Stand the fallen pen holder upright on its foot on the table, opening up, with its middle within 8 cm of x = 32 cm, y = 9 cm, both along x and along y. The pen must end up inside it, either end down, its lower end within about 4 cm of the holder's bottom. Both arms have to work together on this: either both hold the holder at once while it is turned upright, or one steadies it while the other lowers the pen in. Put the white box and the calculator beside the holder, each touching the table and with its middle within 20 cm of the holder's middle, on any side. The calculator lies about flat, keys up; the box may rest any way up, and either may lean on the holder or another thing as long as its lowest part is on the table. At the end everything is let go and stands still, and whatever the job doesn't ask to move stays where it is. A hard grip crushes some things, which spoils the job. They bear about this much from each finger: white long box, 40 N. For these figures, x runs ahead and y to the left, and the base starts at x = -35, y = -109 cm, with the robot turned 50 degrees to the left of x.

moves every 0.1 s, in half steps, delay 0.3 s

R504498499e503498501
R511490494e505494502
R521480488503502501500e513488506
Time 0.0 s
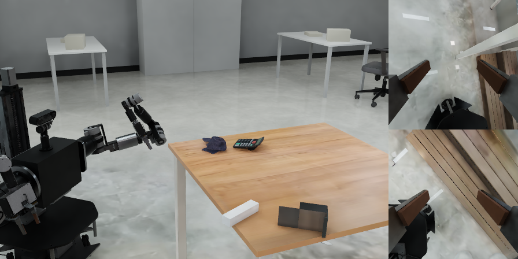C520 R329739619531594489465501406074e240677577 L430741835550584477517465408074e432732901 E500506

R534470483503504503500e521480509
R545462477503504503500e528474513
R555454469505504502500e533472515
R562450462505504502500e539470518
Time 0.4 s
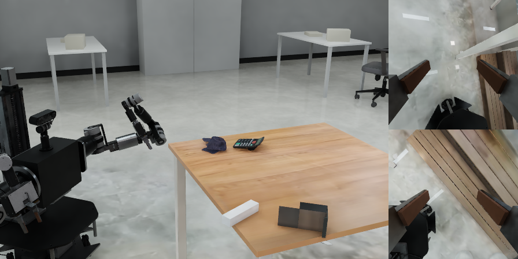C520 R333736617531595490464502407074e242676578 L430741835550584477517465408074e432732901 E500506

R567446456503504503500e544466522
R571442450503504501500e550466524
R576440446502506499500e554466525
R578438441502506499500e559468527
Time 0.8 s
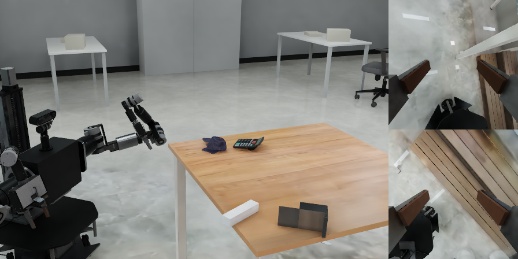C520 R345725610529595492461504408074e249670581 L430741835550584477517465408074e432732901 E500506

R577438439501504497500e563470530
R577436439499504496500e563472532
R574436440496504495500e568474532
R570436442496502495500e566478533
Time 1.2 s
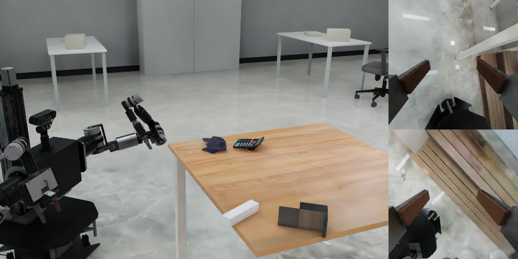C520 R361711598529595492458506409074e261663587 L430741835550584477517465408074e432732901 E500506

R565438446495502493500e566482535
R562438449493502492500e564486534
R556440455493500492500e561490533
R548444463493498492500e559492531
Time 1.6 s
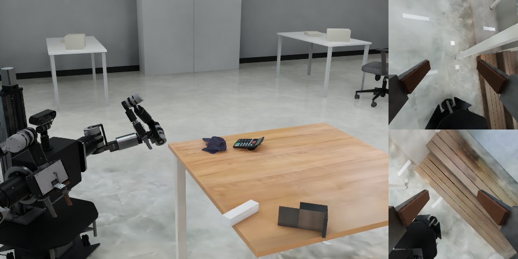C520 R377697585533594490456505410074e274657594 L430741835550584477517465408074e432732901 E500506

R542448469493498494500e554496529
R536454476493500494500e548498527
R532462482492500495500e538498522
R523470487493498494500e530500517
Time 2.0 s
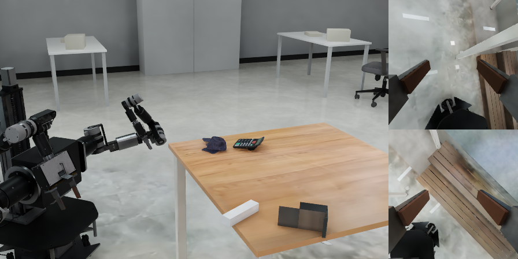C520 R388684576539591485457503410074e286655600 L430741835550584477517465408074e432732901 E500506

R516478492496498495500e519500512
R509486495e514500510
R504496499e508500505
hold
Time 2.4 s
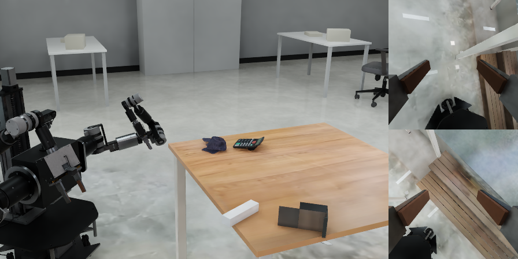C520 R394676572543588481458501409074e294655605 L430741835550584477517465408074e432732901 E500506

hold
hold
hold
R505492496 L503488501
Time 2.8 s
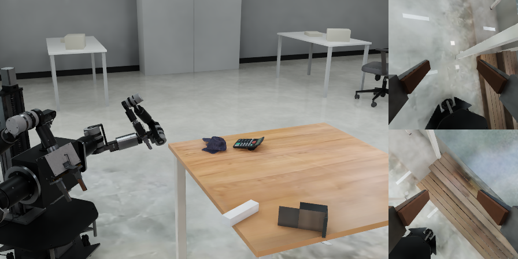C520 R395675572543588481458500409074e297655606 L430741835550584477517465408074e432732901 E500506

R510482492 L504476500
R512480493 L504472500
R512480493 L505472502
R512480493 L505472502
R512482493 L504472500
R513484495 L504474500
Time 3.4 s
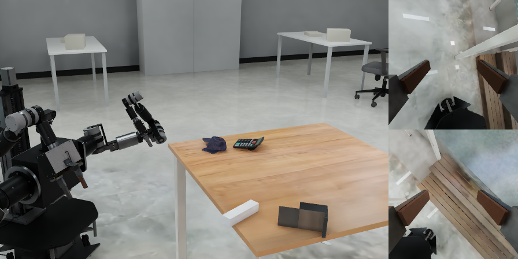C520 R396671570543588481458501409074e303657609 L431736836550584477517465408074e432729900 E500506

R515484494 L504474500
R510476492 L505470502e504478494
R511476494 L503470503e504476494
R512476493 L504470500
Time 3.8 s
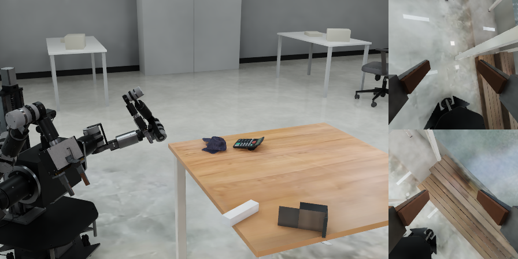C520 R399667569543588481458500409074e315659613 L432730836550584477517465408074e432725899 E500506

R512476493 L505470502
R510476492 L505470502
R510476492 L504470500
R511476494 L504470500
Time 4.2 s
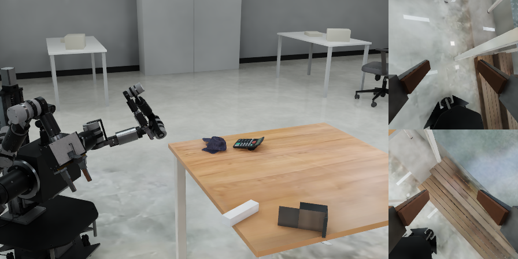C520 R401662567543588480458500409074e317653612 L433724837550584477517465408074e432720899 E500506

R511476494 L505470502
R510476492 L505470502
R510476492 L505470502
R511476494 L505470502e502476495
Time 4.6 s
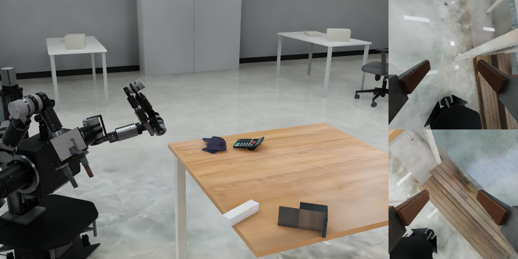C520 R403658566543588480458500409074e318648611 L434719837550584477517465408074e432715900 E500506

R511476494 L505470502e504476494
R511478494 L503472501
R511478494 L503470501
R510476492 L504470500
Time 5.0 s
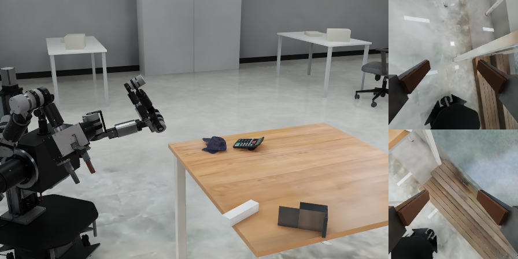C520 R405654565543588480458500409074e319643610 L435713837550584477517465408074e432710901 E500506

R510476492 L505470502
R512476493 L505470502
R512476493 L505470502
R510476492 L505468502
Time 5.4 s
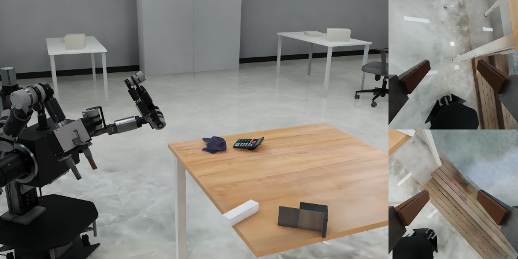C520 R408649563543588480458500409074e321636610 L436707838550584477517465408074e432704901 E500506

R510478492 L504470500
R511476494 L504470500
R511476494 L505470502
R510476492 L505470502e501476497
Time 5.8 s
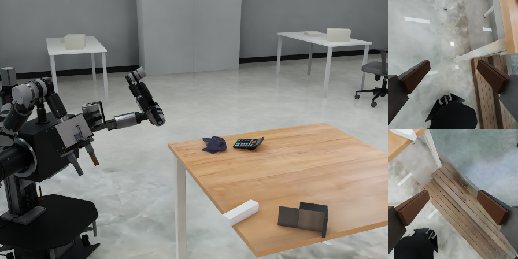C520 R410645561543588480458500409074e322631609 L437702838550584477517465408074e431699902 E500506

R510476492 L505470502e502476495
R511476494 L504470500
R511476494 L504470500
R511478494 L505470502
